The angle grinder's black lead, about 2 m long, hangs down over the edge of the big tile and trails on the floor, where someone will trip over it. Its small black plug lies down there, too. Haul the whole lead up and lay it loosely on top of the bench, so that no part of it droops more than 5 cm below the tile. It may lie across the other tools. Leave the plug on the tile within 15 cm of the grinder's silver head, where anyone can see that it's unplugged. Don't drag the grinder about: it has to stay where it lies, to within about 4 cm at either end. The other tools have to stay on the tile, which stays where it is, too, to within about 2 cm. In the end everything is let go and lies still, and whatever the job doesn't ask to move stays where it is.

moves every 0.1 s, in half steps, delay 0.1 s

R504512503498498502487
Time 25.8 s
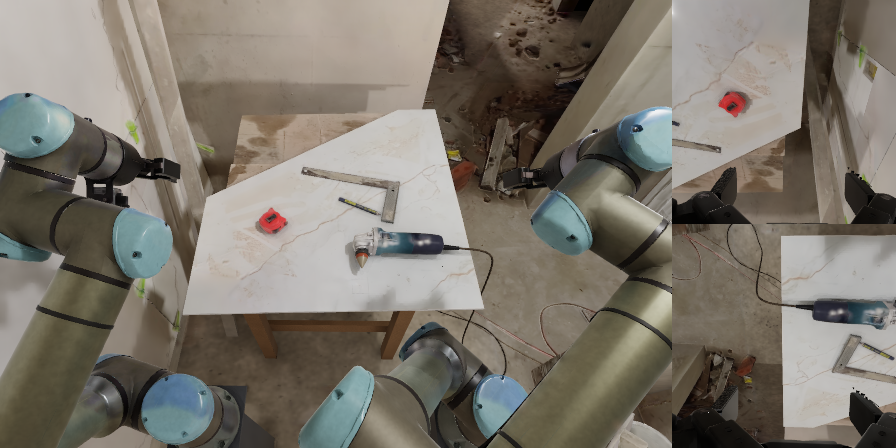C556 R592646372503587549400503502088 L406644376500587550400500500088

R509524504498498502487
R523562510493494505488
R532588516490490508500
R541620521488486512500
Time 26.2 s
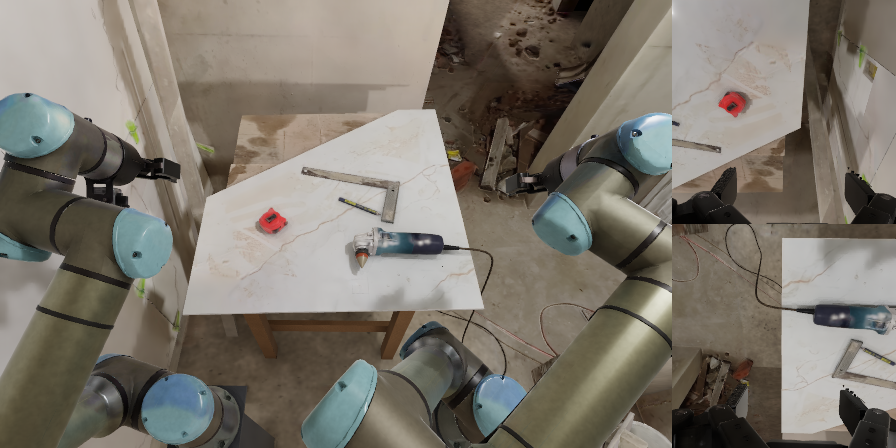C556 R595653373501589546400501499075 L406644376500587550400500500088

R545632520489486514500
R547642519489484514500
R548642517489484516500
R546642514491484517500
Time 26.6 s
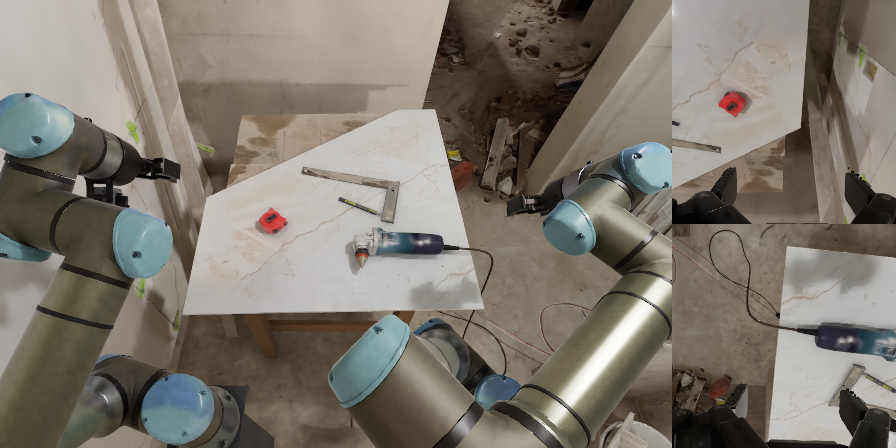C556 R603677377489591539401492490075 L406644376500587550400500500088

R547642512493484517500
R545644510495484515500
R545644510497484516500
R542644505499484516500
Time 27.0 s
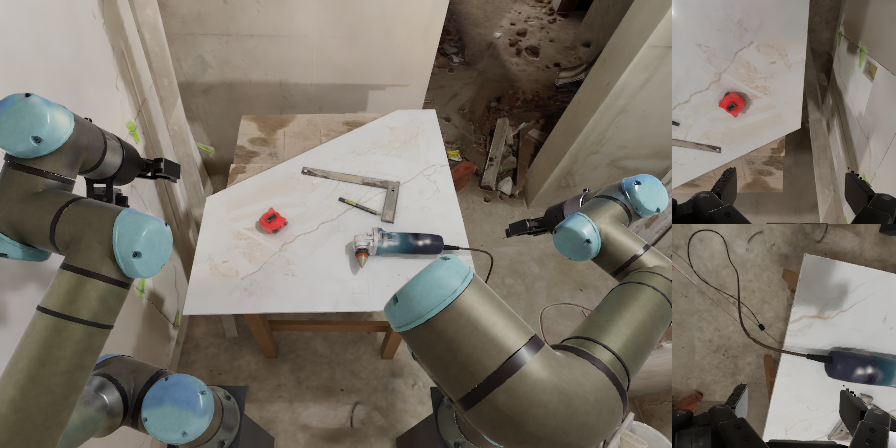C556 R611703379476591533404481480075 L406644376500587550400500500088

R542642503499484516500
R541644499501484514500
R541646499503486515500
R537646496505488515500
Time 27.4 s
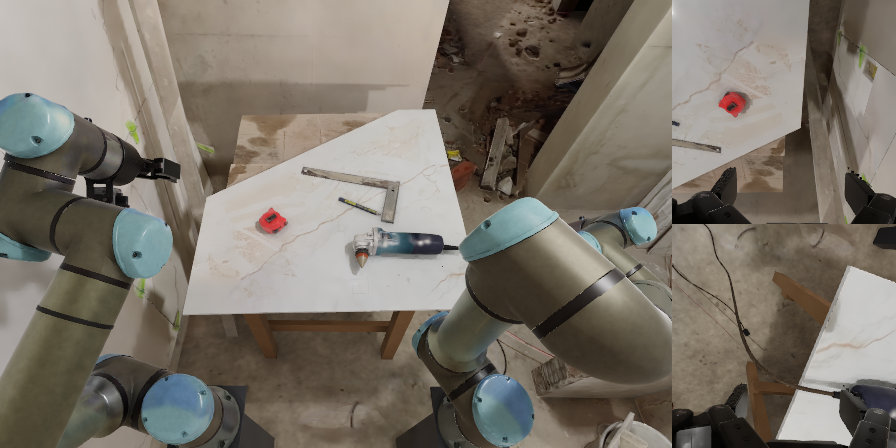C556 R619730380464588530408472471075 L406644376500587550400500500088

R535646496505488515500
R534644494508488514500
R536644494508488512500
R534646492510490512500
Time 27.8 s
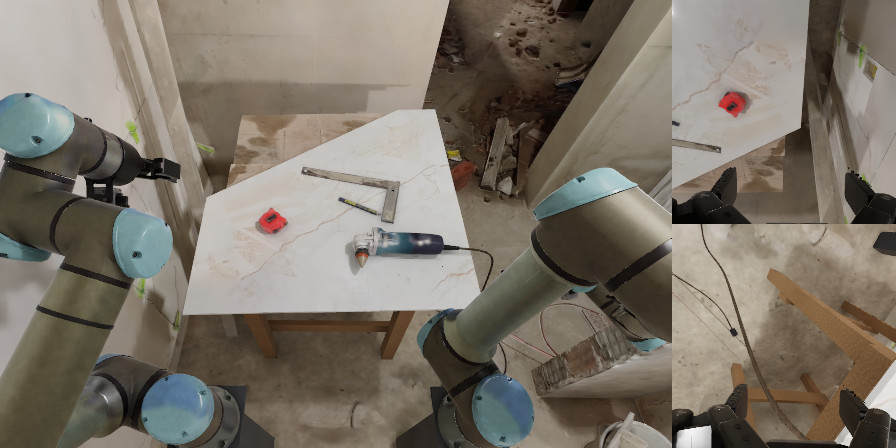C556 R626756379453583531414466462075 L406644376500587550400500500088

R532646491510492510500
R530648489513492508500
R530646489515494509500
R529648487515494507500
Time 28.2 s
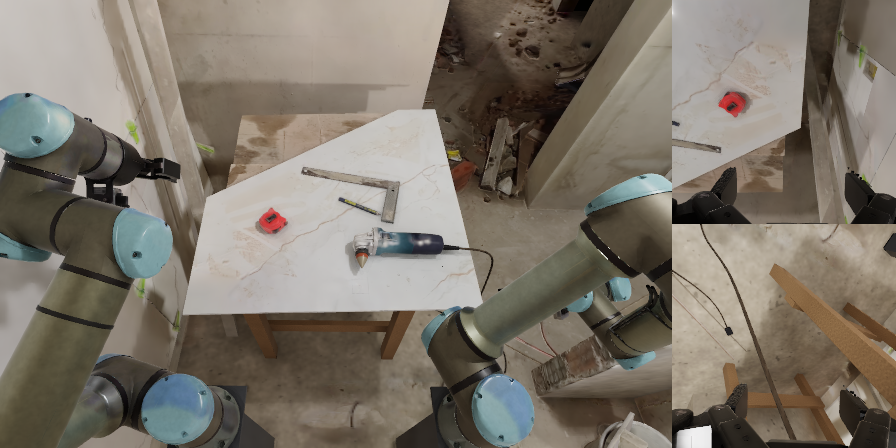C556 R632783378447578534418464455075 L406644376500587550400500500088

R527646486515496507500
R523646486516496503500
R522648488518496503500
R521648485518496501500
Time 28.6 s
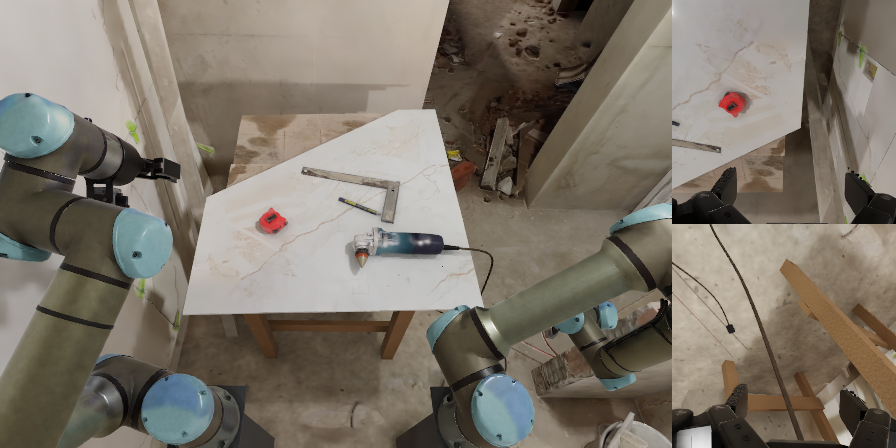C556 R637810375443572540421466449075 L406644376500587550400500500088

R521648485518498499500
R519648483517500497500
R517648485517500497500
R515650482517500495500
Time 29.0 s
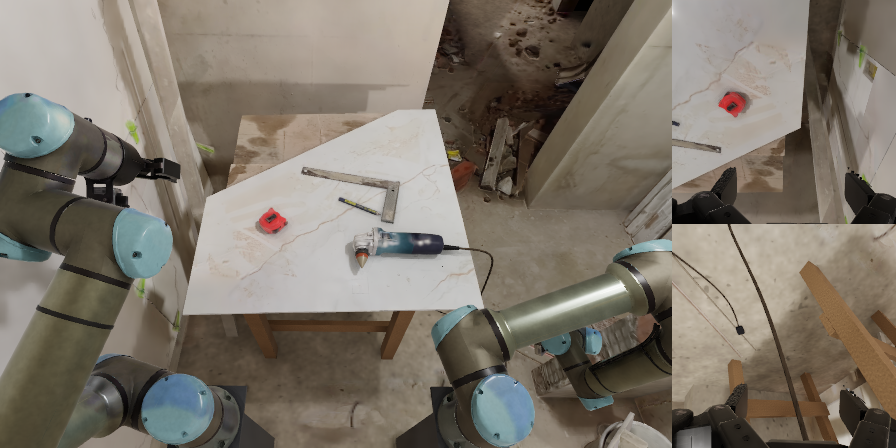C556 R641837372443568547422473444075 L406644376500587550400500500088

R515648482519500493500
R513650482520500491500
R513648482518500491500
R511646482518500489500
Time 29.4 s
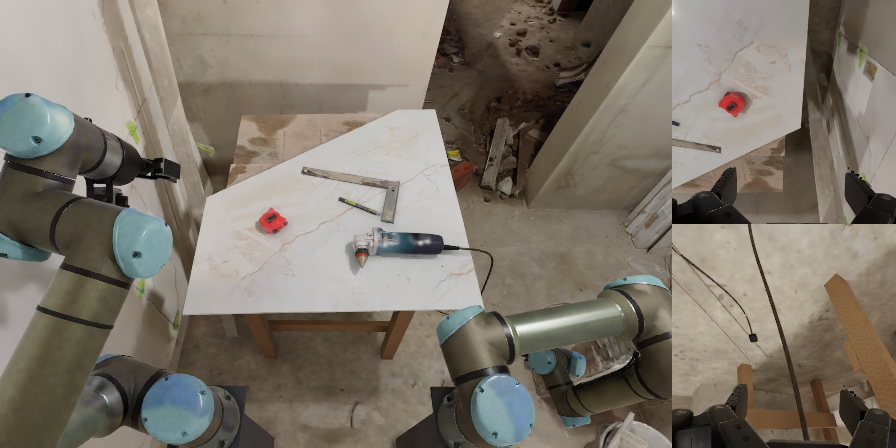C556 R644865369446564555421483442075 L406644376500587550400500500088

R511642482517502487500
R509622485515502486500
R504604487512502488500
R502568490509500494500
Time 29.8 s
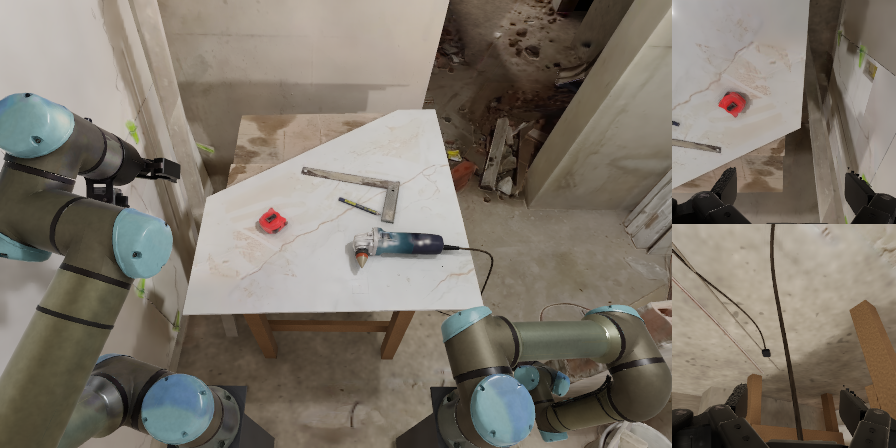C556 R646889366452563561419496441075 L406644376500587550400500500088

R501546494505500495500
R498518498
R498508500
hold
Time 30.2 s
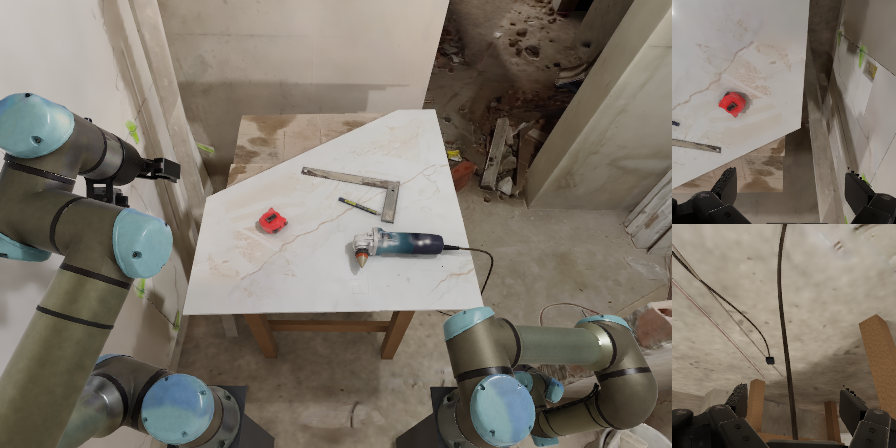C556 R647897365454562563419500441075 L406644376500587550400500500088

hold
hold
R495510505500500500462
R492518513500500500462
R483540529500500500463
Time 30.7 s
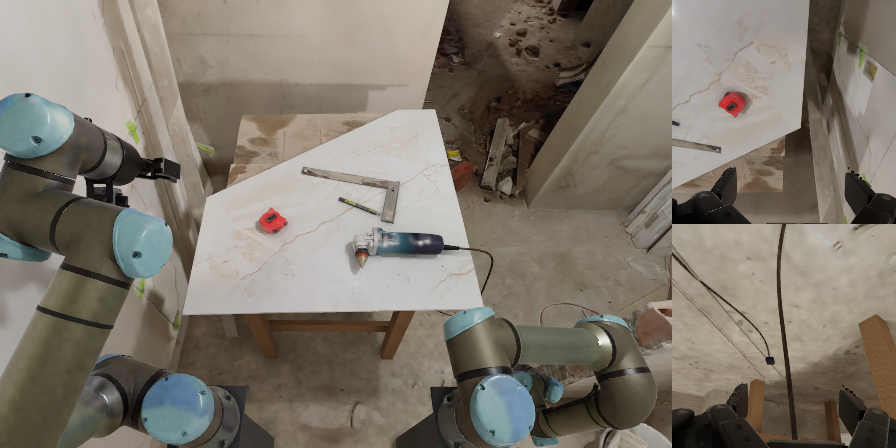C556 R646898366454562563419500441066 L406644376500587550400500500088

R474554542500500500479
R467568551500500500495
R467568551
R467566549
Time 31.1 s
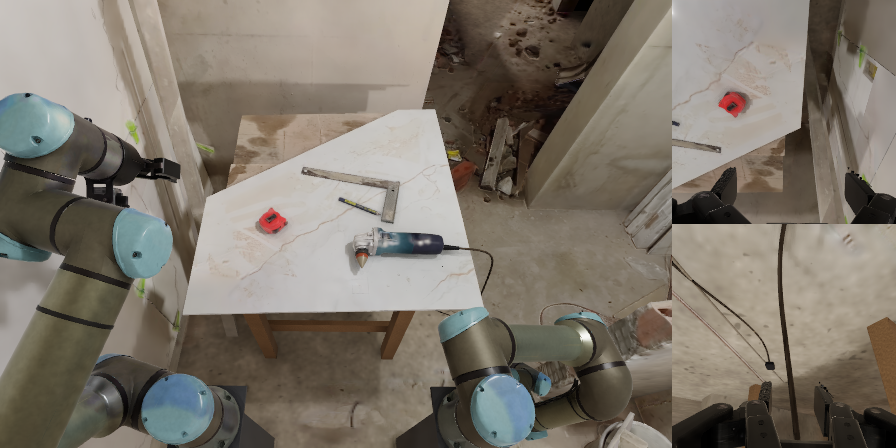C556 R642908373454562563419500441037 L406644376500587550400500500088

R468562545
R471550536
R477542528
R484526520
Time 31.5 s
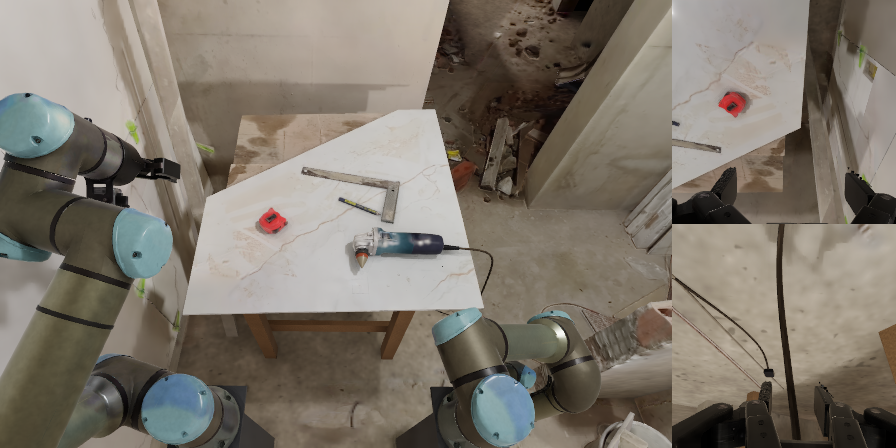C556 R636918381454562563419500441037 L406644376500587550400500500088

R489518514
R495508505
R498504502
hold
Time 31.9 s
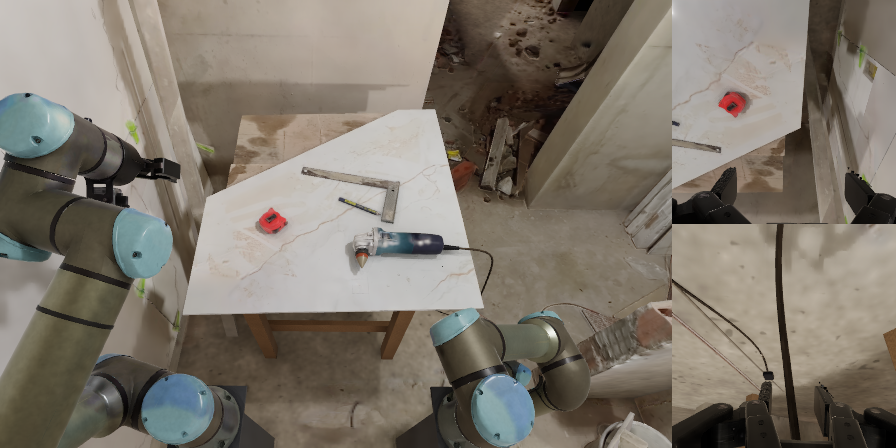C556 R635921383454562563419500441037 L406644376500587550400500500088

hold
hold
R500500500500500500463 L500500500500500500483
R502500500500500500463 L500500500500500500483
R500500500500500500464 L500500500500500500483
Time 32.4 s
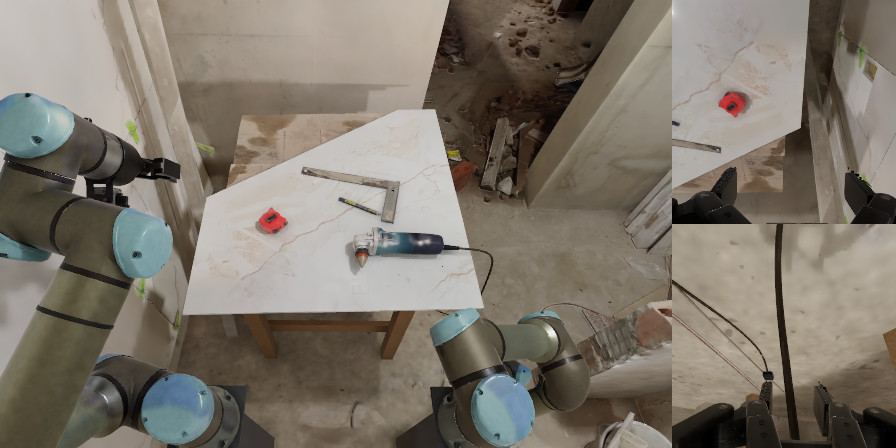C556 R635921383454562563419500441028 L406644376500587550400500500080

R500500500500500500480
R506486499499502504494
R513474496497504506494
R533436496492510513494
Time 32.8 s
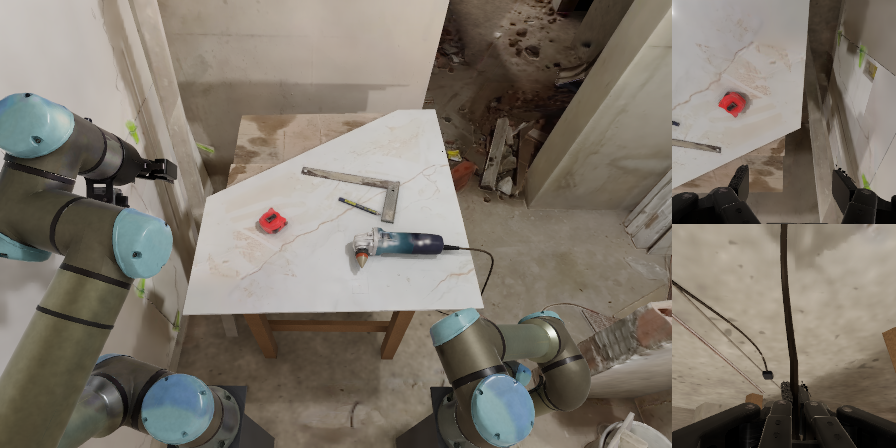C556 R635920383454562563419499442006 L406644376500587550400500500071

R548410494489514518494
R560376496485520526494
R563364497483522527494
R564354505479522527494 L513502504500502500500
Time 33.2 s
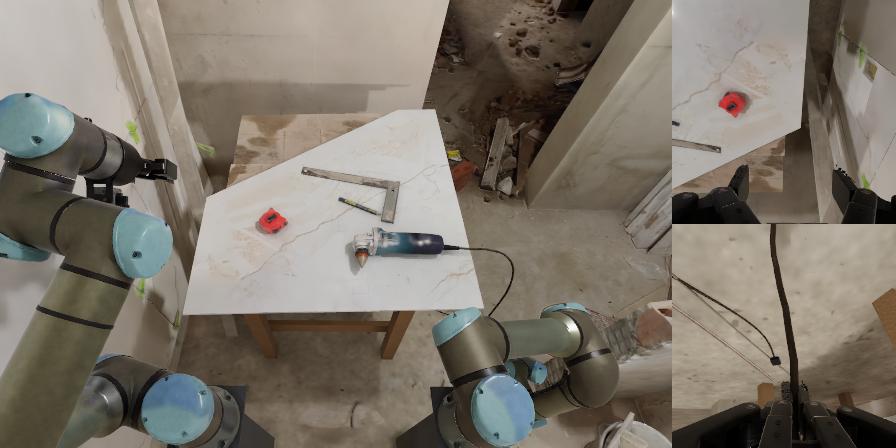C556 R643903382452560563415484450006 L406644376500587550400500500071

R563354509477520524494 L525504508502506498500
R558352516478520522494 L562508519505512497500
R553350520478520522494 L587512528507518493500
R548350527476520520494 L620514535510524492500
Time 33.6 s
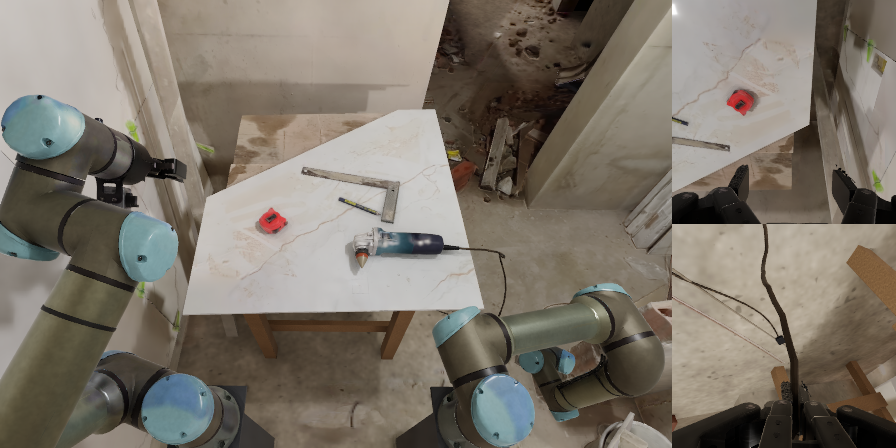C556 R653876384450561562413464466006 L413645378504586551400501505071

R543350530474520520494 L631518542512528492500
R536350535472520519494 L641520543512530492500
R530350538472522519494 L639522543512530492500
R521348542473522517494 L639522541512528492500
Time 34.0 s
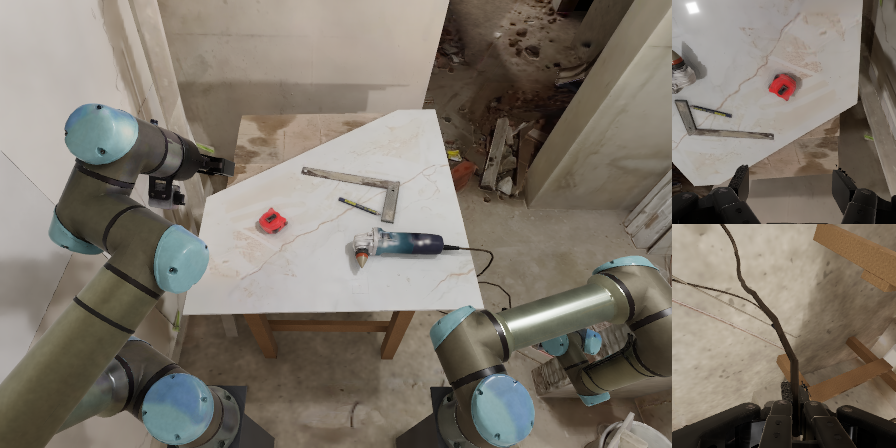C556 R661849389450565558416449484006 L437648386518581556403506522071

R515348543475522516494 L641524541512528492500
R504346545473520515494 L641526541512528492500
R496348546473522514494 L639528541512530492500
R486348546473522514494 L639530539512530492500
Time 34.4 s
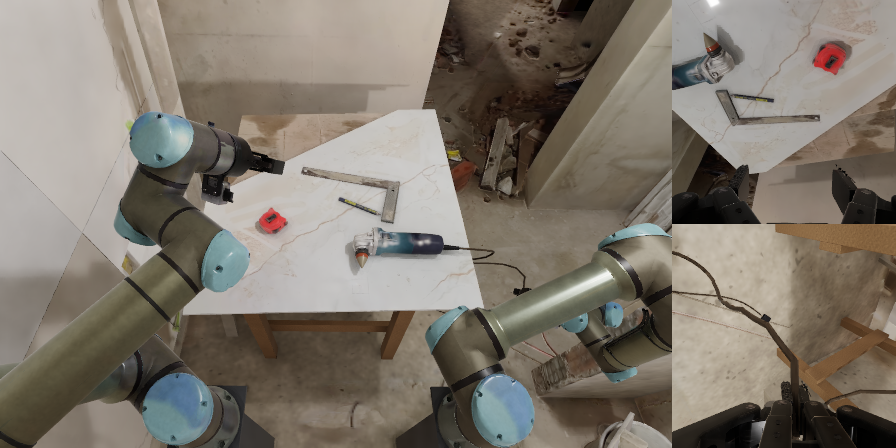C556 R662821397450569553421439506006 L463652394532575557409509540071

R480350545476522512494 L639532539512528492500
R472350546476522510494 L640536537512528492500
R465350547476524510494 L638538537512528492500
R459352546476524508494 L638540537511526494500
